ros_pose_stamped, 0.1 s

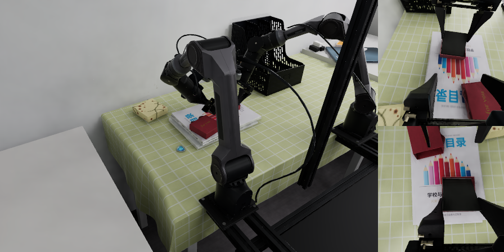R 357 -8 71, 3 46 -89, 100 -5 1, 75. L 350 128 87, 3 -63 -77, -100 -7 2, 99. Camera -362 667 631, 68 -45 -58, -55 -83 0
right_pose: {position: {x: 0.3574, y: -0.0078, z: 0.0708}, orientation: {x: -0.701, y: -0.672, z: -0.177, w: 0.160}}
right_gripper: {position: 0.0754}
left_pose: {position: {x: 0.3500, y: 0.1278, z: 0.0873}, orientation: {x: 0.691, y: -0.640, z: 0.239, w: 0.237}}
left_gripper: {position: 0.0995}

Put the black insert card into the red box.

right_pose: {position: {x: 0.3600, y: -0.0026, z: 0.0663}, orientation: {x: -0.701, y: -0.668, z: -0.184, w: 0.168}}
right_gripper: {position: 0.0687}
left_pose: {position: {x: 0.3499, y: 0.1275, z: 0.0871}, orientation: {x: 0.690, y: -0.640, z: 0.239, w: 0.237}}
left_gripper: {position: 0.0998}
